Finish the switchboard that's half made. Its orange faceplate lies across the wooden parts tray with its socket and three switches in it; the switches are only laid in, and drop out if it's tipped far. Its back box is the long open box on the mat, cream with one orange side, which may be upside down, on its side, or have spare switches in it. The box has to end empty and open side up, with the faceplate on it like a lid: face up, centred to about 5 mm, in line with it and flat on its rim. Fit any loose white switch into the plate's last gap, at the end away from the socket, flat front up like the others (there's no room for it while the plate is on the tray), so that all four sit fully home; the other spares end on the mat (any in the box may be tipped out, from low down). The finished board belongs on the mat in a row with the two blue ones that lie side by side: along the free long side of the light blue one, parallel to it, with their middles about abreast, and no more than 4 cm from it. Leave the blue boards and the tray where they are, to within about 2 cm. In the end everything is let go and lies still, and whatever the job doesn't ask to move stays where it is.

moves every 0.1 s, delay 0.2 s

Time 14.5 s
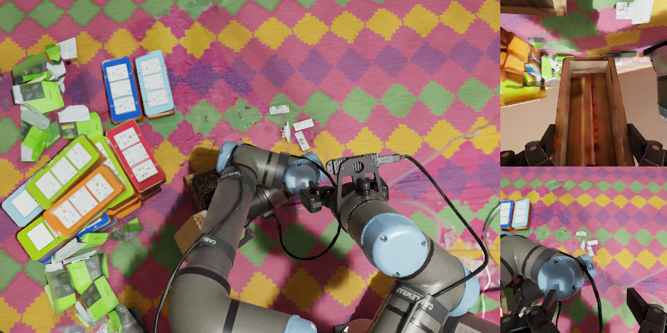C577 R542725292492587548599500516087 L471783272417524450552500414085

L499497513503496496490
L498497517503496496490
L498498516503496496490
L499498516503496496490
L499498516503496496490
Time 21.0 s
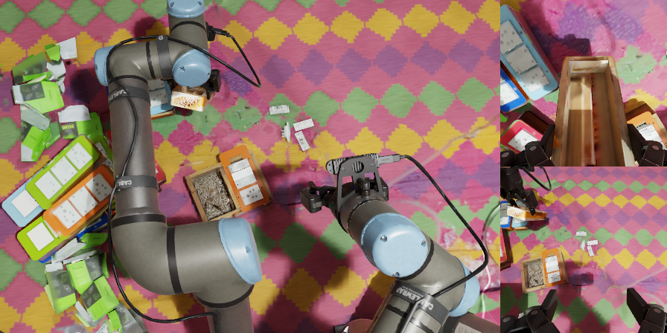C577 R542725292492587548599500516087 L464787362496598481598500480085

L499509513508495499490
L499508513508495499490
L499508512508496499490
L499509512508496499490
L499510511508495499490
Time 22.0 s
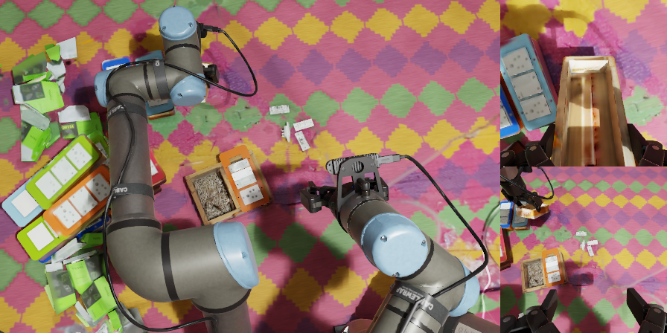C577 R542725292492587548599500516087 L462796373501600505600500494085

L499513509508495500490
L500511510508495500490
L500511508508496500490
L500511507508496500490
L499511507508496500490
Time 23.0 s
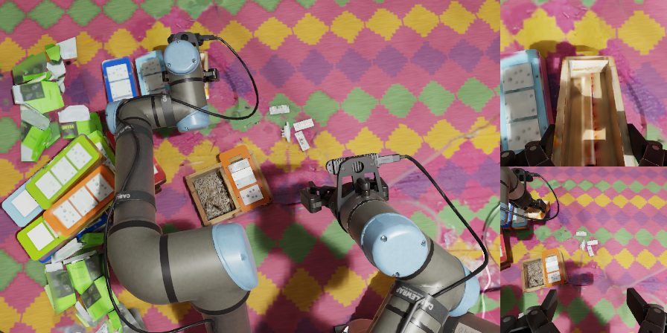C577 R542725292492587548599500516087 L461808381497596529600500507085

L501511503507497500490
L500509503506497501490
L500509502506497501490
L500508503505498501490
L501507502504498500490
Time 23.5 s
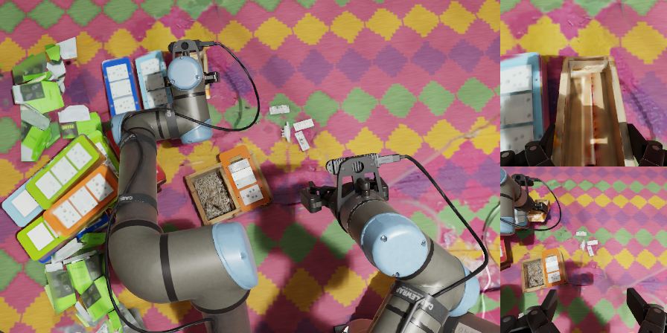C577 R542725292492587548599500516087 L461812383495592539599500512085

L501506502504498500490
L501506501504498501490
L501507501505498501490
L501506500504498501490
L501505500504498501490
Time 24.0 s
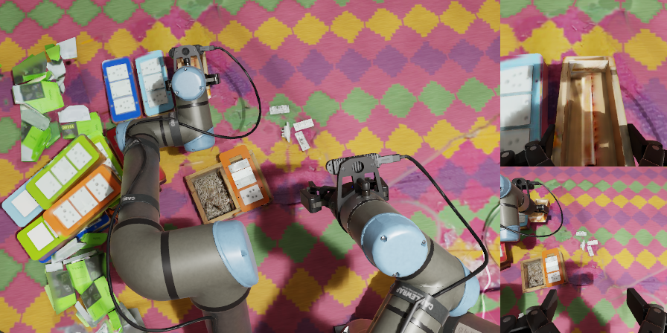C577 R542725292492587548599500516087 L461814384493589545599500515085

L501504500503499501490
L501504501503499501490
L500504500503499500490
L500504500503499500490
L501504500503499500490
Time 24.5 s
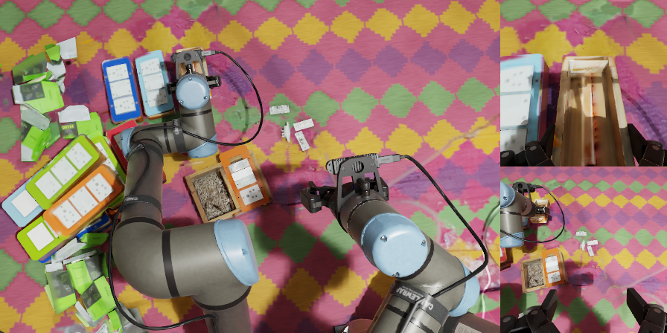C577 R542725292492587548599500516087 L461816384491586550598500518085

L500504501
L500503500
L501503500503499501490
L501502500506498502490
L501503500508498502490
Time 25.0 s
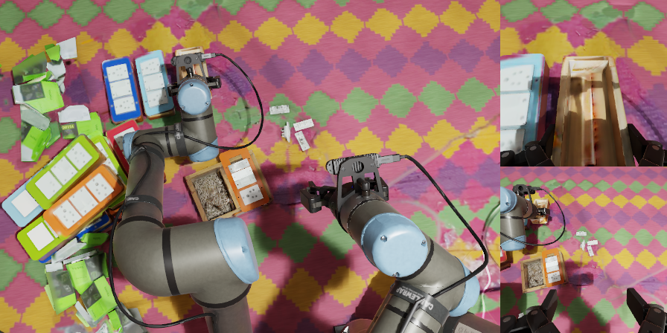C577 R542725292492587548599500516087 L461817384490585552598500519085

L500503500507498501490
L500504500507498501490
L500504500506498501490
L501503499504499501490
L501501499
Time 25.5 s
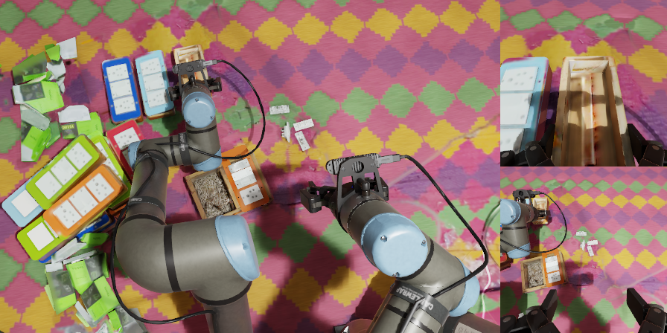C577 R542725292492587548599500516087 L461818385486578562598500522085

hold
hold
hold
L500505498
L499515496
L498519494
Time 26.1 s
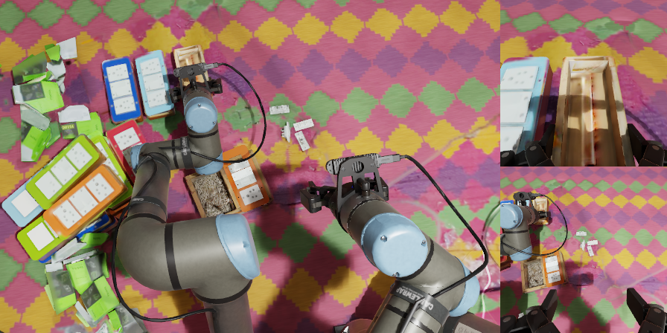C577 R542725292492587548599500516087 L461818384486577563597500522085

L498514496
L499505498
L499501500
hold
hold
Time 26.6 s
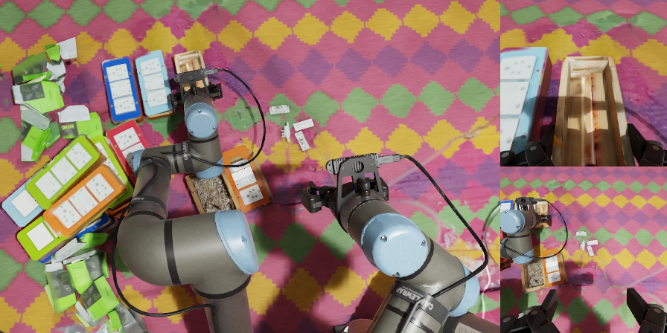C577 R542725292492587548599500516087 L461823383486577563597500522085

L500501500
L500502500
L500503500
L500503500
L500503500
L500502500
L500502500
L500502500
L500502500
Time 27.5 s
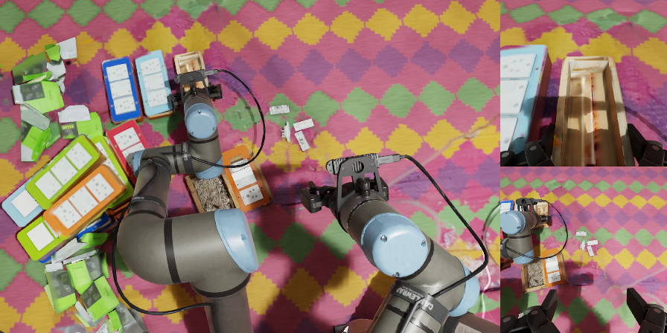C577 R542725292492587548599500516087 L461824383486577563597500522085

L500502500
L500502500
L500502500
L500502500
L500503500
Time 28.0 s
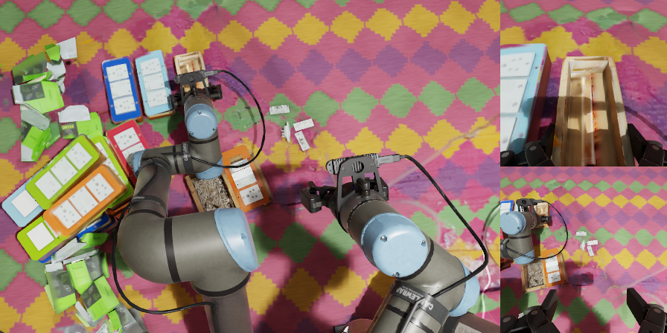C577 R542725292492587548599500516087 L461825383486577563597500522085

L500503500
L500500500
hold
L500499500
hold
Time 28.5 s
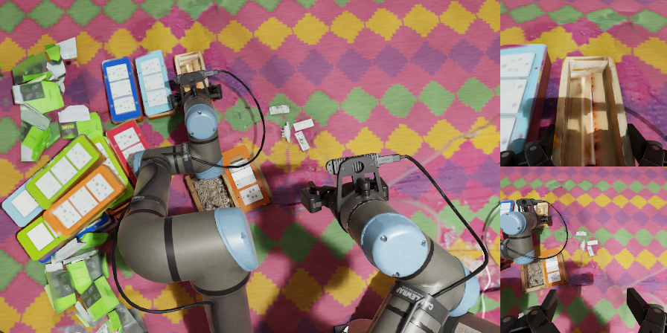C577 R542725292492587548599500516087 L461825383486576563597500522085

L500499500500500500514
hold
hold
hold
L500485500
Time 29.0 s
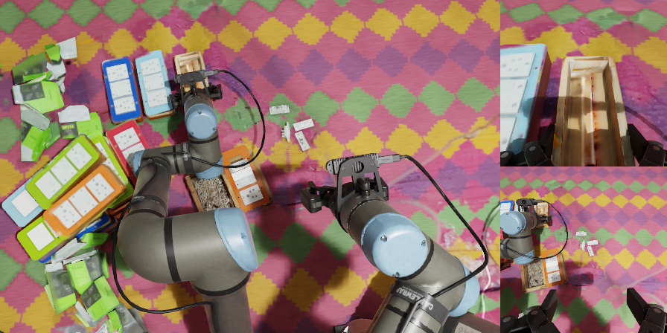C577 R542725292492587548599500516087 L461825383486577563597500522087

L500472500
L500460500
L500460500
L500473501
L500487501
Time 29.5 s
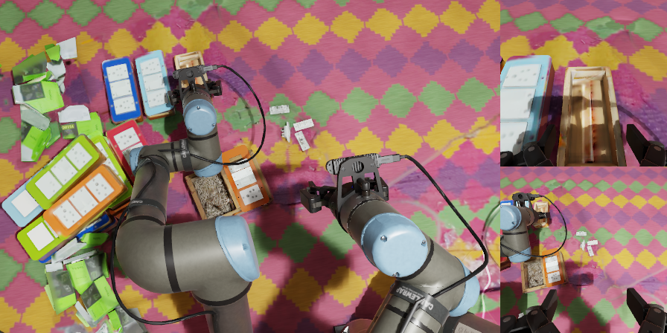C577 R542725292492587548599500516087 L461814383486577562597500522087

hold
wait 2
L503499497499500499500
L513500486496499497500
L528501469491499494500
L543502450486498492500
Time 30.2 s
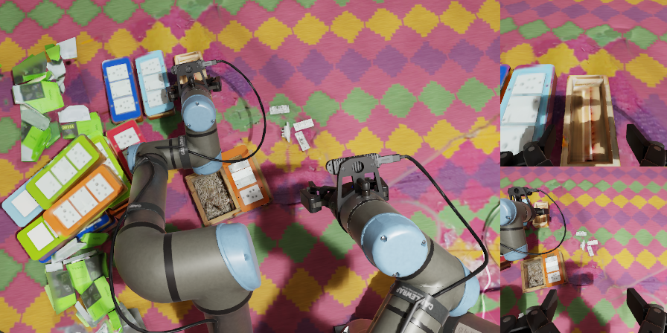C577 R542725292492587548599500516087 L461811382486578561597499523087

L551502433481497491500
L556502418478496491500
L556502405476495491500
L553500397476494492500
L547500394476494494500
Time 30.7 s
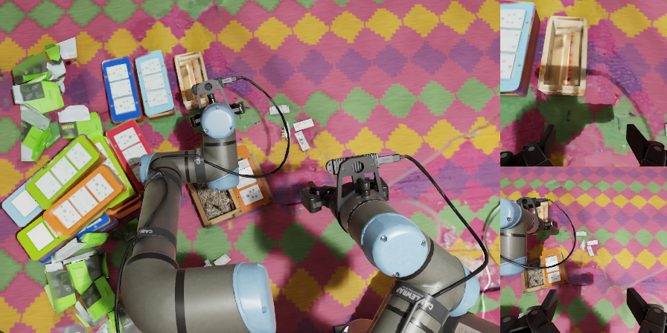C577 R542725292492587548599500516087 L483812351495593536596494529087

L540498399478495496500
L531498410481495497500
L522497428486496499500
L513499453491497500500
L506499479496499500500
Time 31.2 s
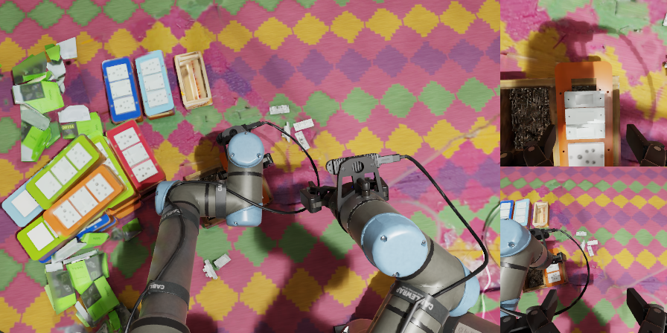C577 R542725292492587548599500516087 L500811308500600503592499539087

L501500495
hold
hold
hold
L500501500500500500473
L500502500500500500473
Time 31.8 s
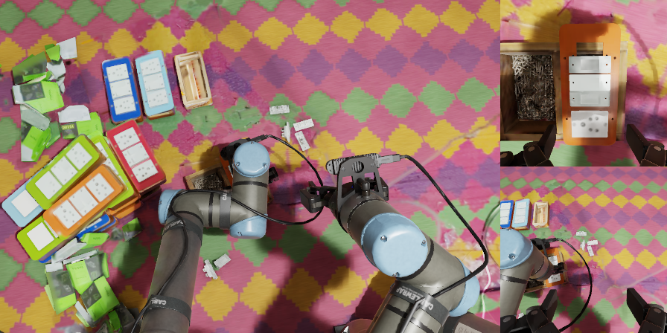C577 R542725292492587548599500516087 L501811303500600500592500539087

L500503500500500500475
L500504499500500500491
L500505499
L500504500
L500504500
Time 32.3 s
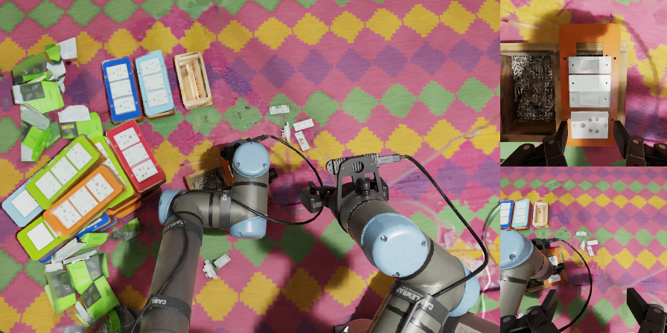C577 R542725292492587548599500516087 L501812303500600500592500539061

L500504500
L500504500
L500504500
L500504500
L500503500
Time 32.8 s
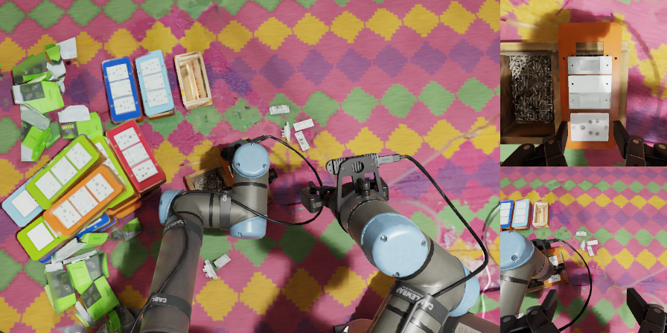C577 R542725292492587548599500516087 L501813303500600500592500539061

L499504500
L499504500
L500505500
L500504499
L500504499
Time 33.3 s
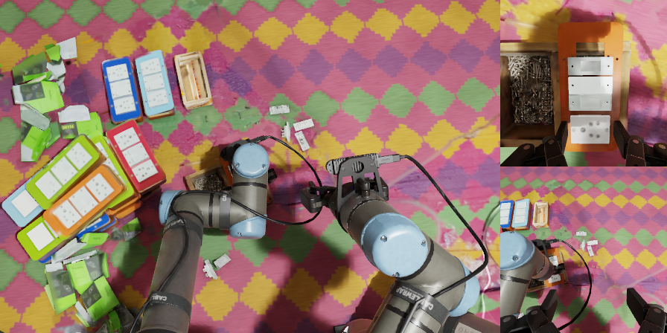C577 R542725292492587548599500516087 L501814303500600500592500539061

L500503499
L500503500
L500504500
L500504500
L500504499
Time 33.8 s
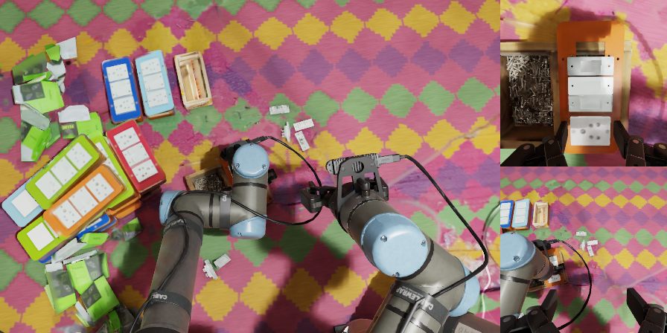C577 R542725292492587548599500516087 L501815303500600501592500539061

L500504499
L500505499
L500504500
L500503499
L500502499
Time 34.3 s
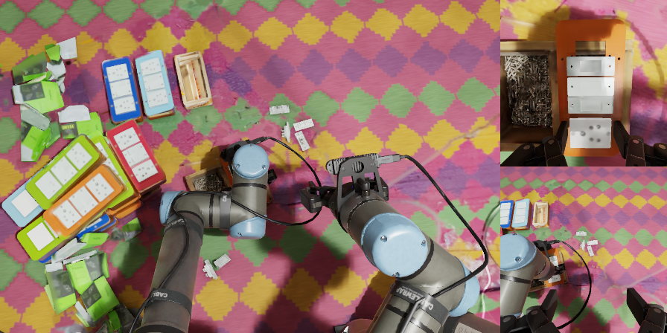C577 R542725292492587548599500516087 L501816303500600500592500539061

L500503500
L500503500
L500503500
L500502499
L500502499
L500502499
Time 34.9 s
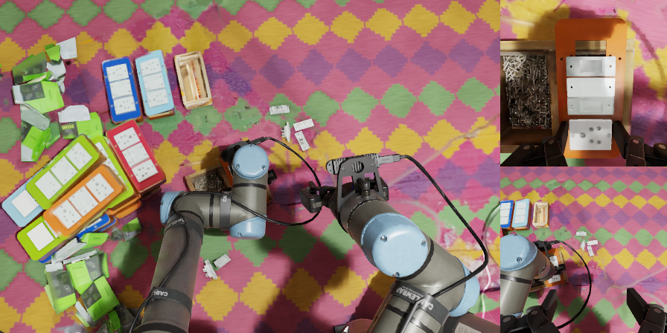C577 R542725292492587548599500516087 L501817303500600500592500539061

L500502500
L500502500
L500502500
hold
L500502500
hold
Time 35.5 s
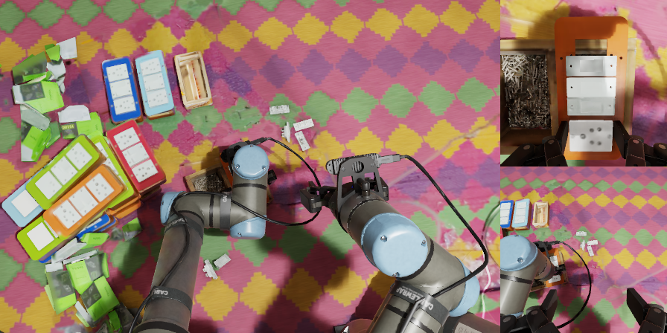C577 R542725292492587548599500516087 L501818303500600500592500539061

L500500500
hold
L500499500
L500498500
L500497501
L500497501
L500498502
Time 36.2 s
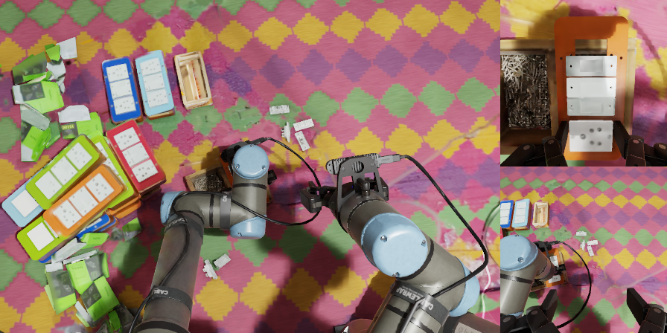C577 R542725292492587548599500516087 L501818303500600500592500539061

hold
hold
L500498501
hold
hold
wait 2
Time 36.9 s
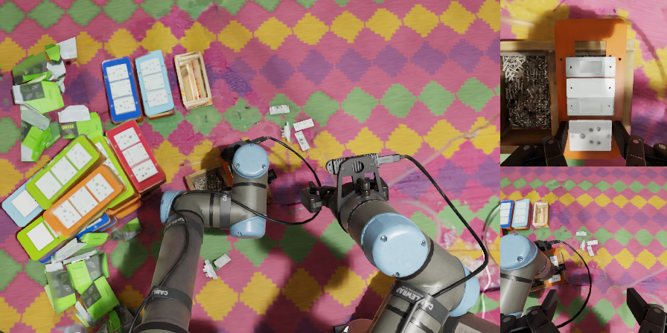C577 R542725292492587548599500516087 L501817304500600500592500539061

hold
hold
L500501500
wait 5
L500502499
hold
hold
hold
hold
L500500500500500500487
L500500500500500500487
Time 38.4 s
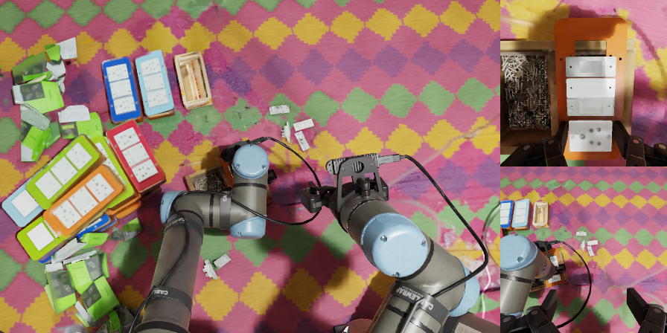C577 R542725292492587548599500516087 L501817303500600500592500539061

L500500500500500500488
L500500500500500500494
L500500500500500500494
L500500500500500500494
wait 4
L500492500
L500485500
L500467501501500500460
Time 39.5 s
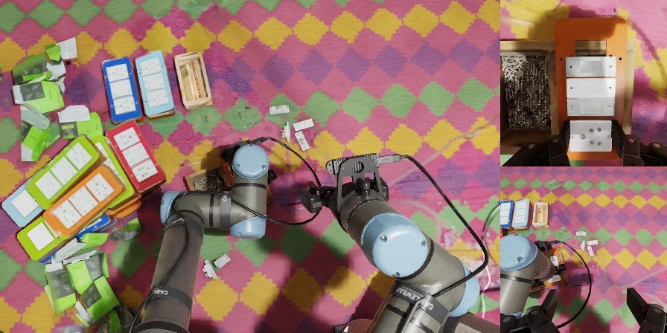C577 R542725292492587548599500516087 L501817303500600500592500539054

L500455501
L500465501
L500484501
hold
hold
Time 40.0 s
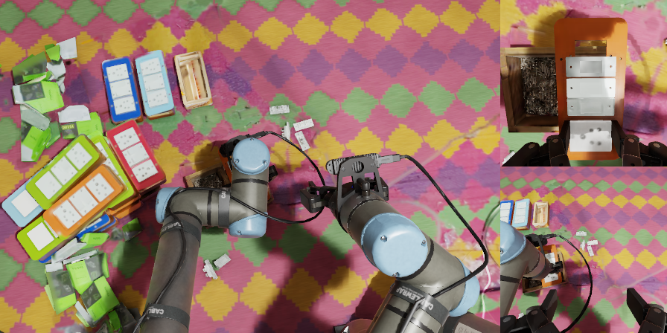C577 R542725292492587548599500516087 L501805303500600501592500539054

hold
L500499502
L500498504500498500490
L499498508500495500490
L498498511500492500490
L497498516500490500490
L497497519500487500490
L497496523500485500490
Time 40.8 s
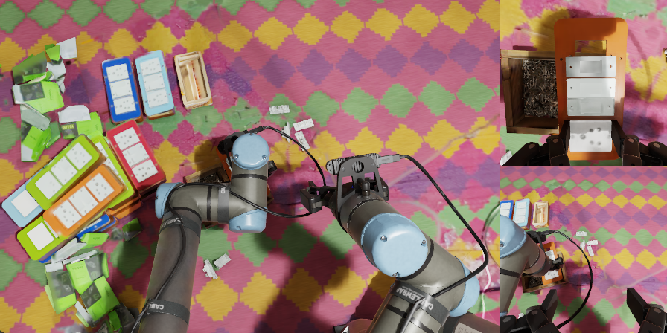C577 R542725292492587548599500516087 L501804307500600501588500547054

L496495526500482500490
L495495529500481500490
L494496532500478500490
L494496534500477500490
L493496536500475500490
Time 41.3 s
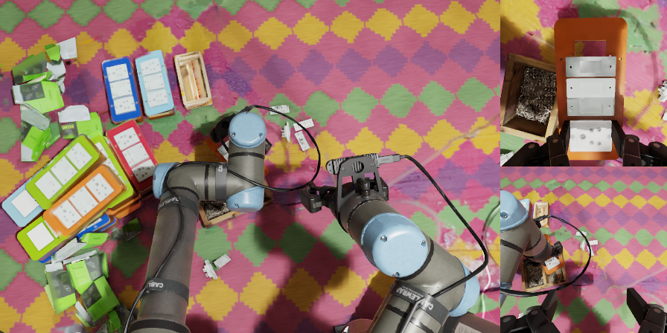C577 R542725292492587548599500516087 L499802319499600501572500569054

L492496537500474500490
L491497538500472500490
L490498540500471500490
L490499541501470500490
L489499541501469500490
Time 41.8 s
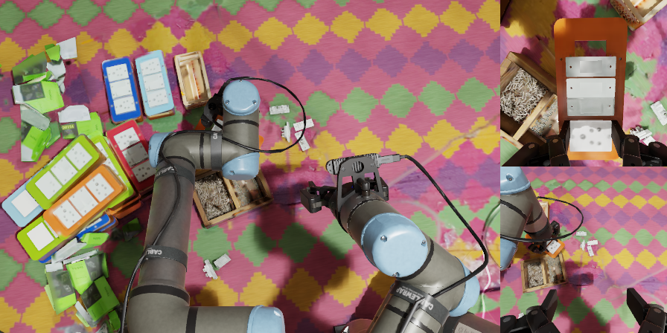C577 R542725292492587548599500516087 L495800336498600501537500593054

L489500541500469500490
L487501541500468500490
L487502540500468500490
L486503539500467500490
L486503539500467500490
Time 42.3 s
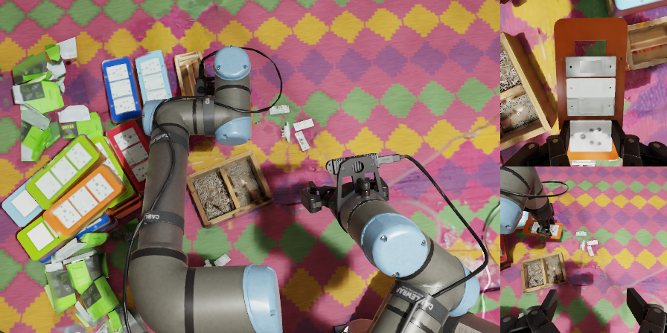C577 R542725292492587548599500516087 L490800355498600501488499599054

L486505538500467499490
L486505536500467499490
L485506535500468499490
L485507533500468500490
L485508531500469500490
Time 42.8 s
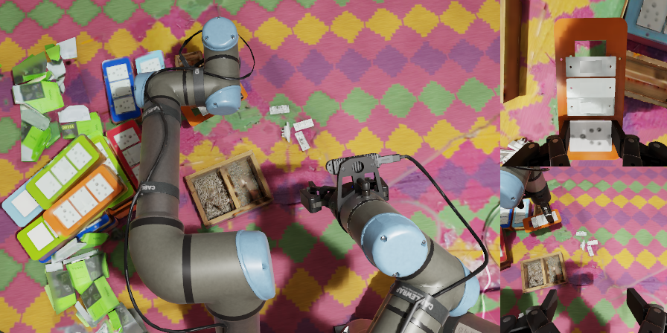C577 R542725292492587548599500516087 L484801372498600500441499580054

L486509529500469500490
L486509528500470500490
L486509526500471499490
L486509524500473499490
L487509522500474499490
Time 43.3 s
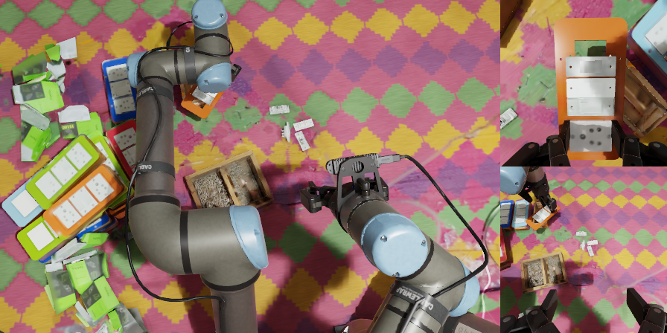C577 R542725292492587548599500516087 L477805386498600500410498544054

L488509520500475500490
L488509518500477500490
L489508515500479500490
L490508513500481499490
L491507511500483499490
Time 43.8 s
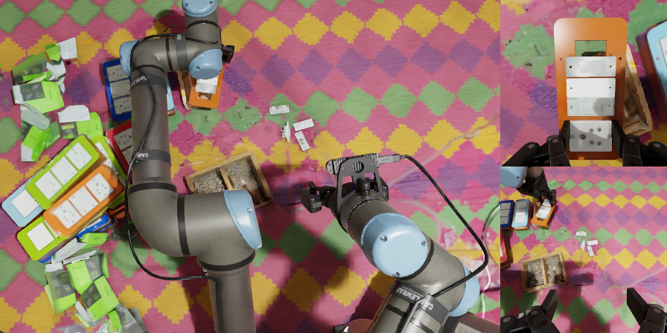C577 R542725292492587548599500516087 L472808395499600500400499507054

L492507510500485499490
L494506509500488500490
L495505507500490500490
L497504504500493500490
L498502502500496500490
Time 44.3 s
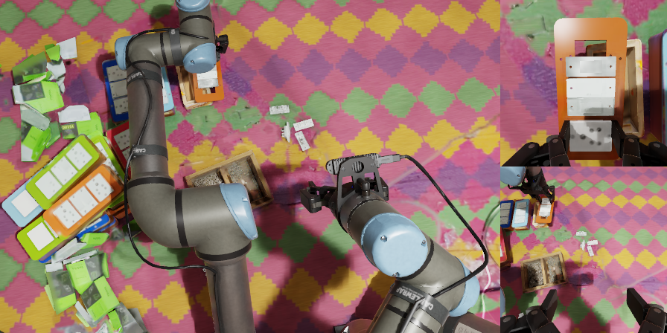C577 R542725292492587548599500516087 L469811400500600500401500485054

L499502501
hold
hold
hold
hold
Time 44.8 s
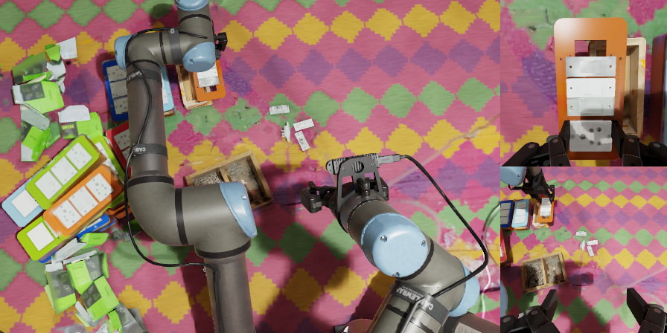C577 R542725292492587548599500516087 L468812400500600500402500481054

L488502499500499500490
L466506497500497500490
L457508496500496500490
L472502497
L492498499
L501496500
L501497500
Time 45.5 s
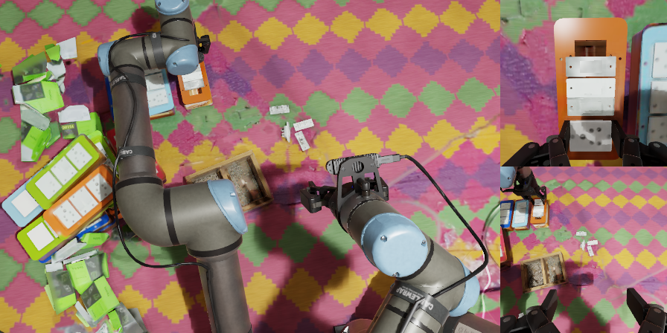C577 R542725292492587548599500516087 L457814399500600500403500477054

L501497500
L501497500
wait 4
L500506500
L500516500
L500521500
L500517499
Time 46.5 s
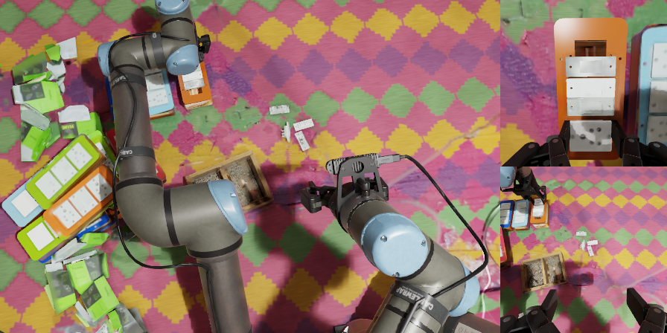C577 R542725292492587548599500516087 L457815399500600500403500477054

L500509499
L500504500
L500503500
L500504500
L500503499
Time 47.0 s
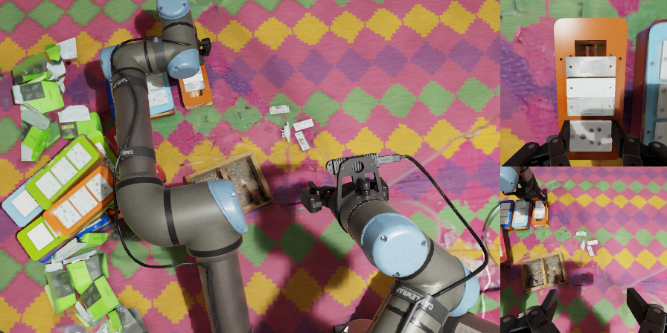C577 R542725292492587548599500516087 L457818399500600500403500477054

L500502500
hold
hold
L500501500
L500502500
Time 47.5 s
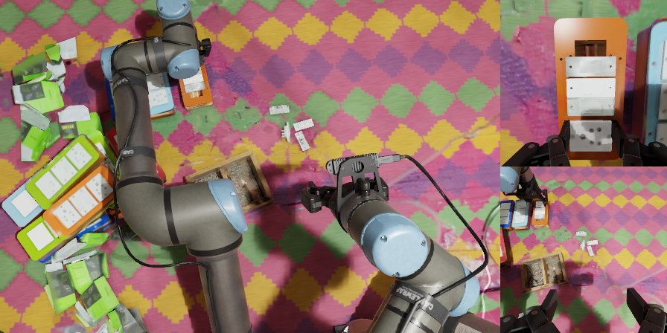C577 R542725292492587548599500516087 L457819399500600500403500477054

L500502500
L500502500
L500503500
L500503500
L500502500
hold
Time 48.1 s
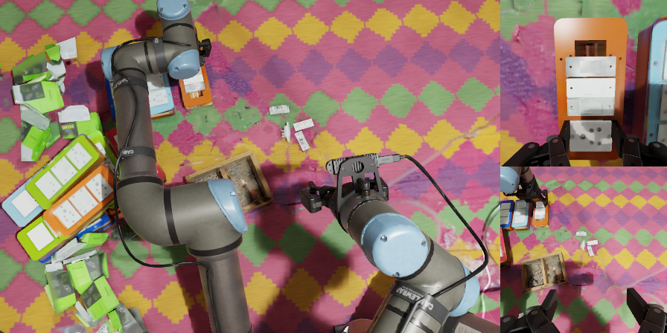C577 R542725292492587548599500516087 L457820399500600500403500477054

L500502499
L500502500
L500502500
L500500500
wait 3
L500500500500500500514
L500500500500500500512
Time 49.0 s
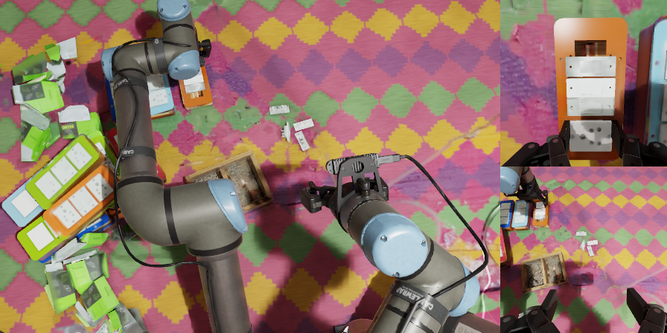C577 R542725292492587548599500516087 L457820399500600500403500477054

L500499500500500500512
L500499500500500500507
L500477500
L500455501
L500458501
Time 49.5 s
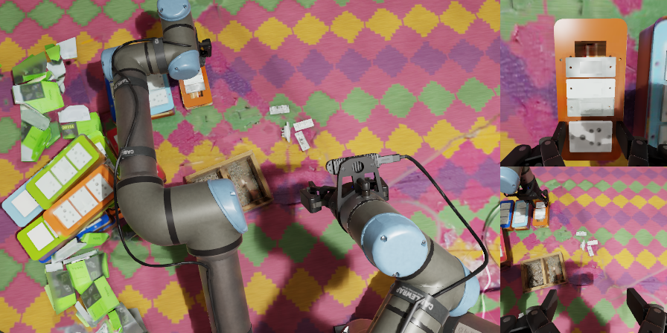C577 R542725292492587548599500516087 L457819399500600500403500477066

L500478501
L500497500
L500497501
L500496501
L500496501
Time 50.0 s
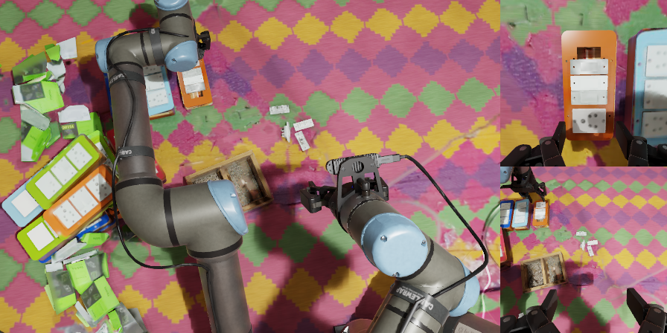C577 R542725292492587548599500516087 L457810399500600500403500477066

hold
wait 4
L475485493500497500500
L416451472500488500500
L348411437500478500500
L381430447500482500500
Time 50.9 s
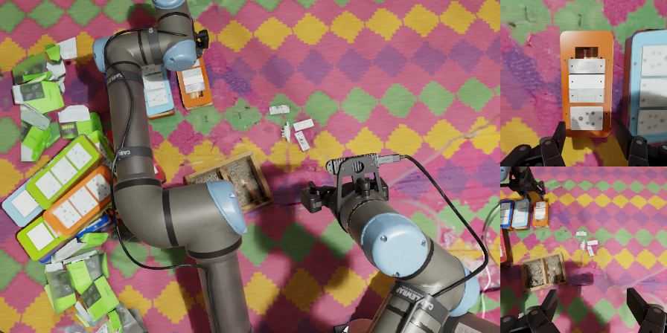C577 R542725292492587548599500516087 L448803397500600500404500473066

L379424428500480500500
L391430418499480500500
L404439426500483500500
L449466453500490500500
L484491483500497500500
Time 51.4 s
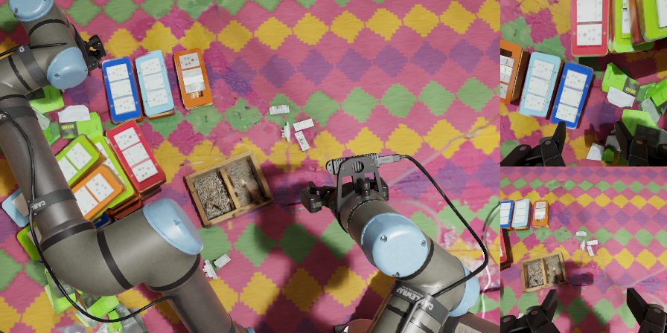C577 R542725292492587548599500516087 L390767363499600500418500443066

L487492486
hold
hold
hold
hold
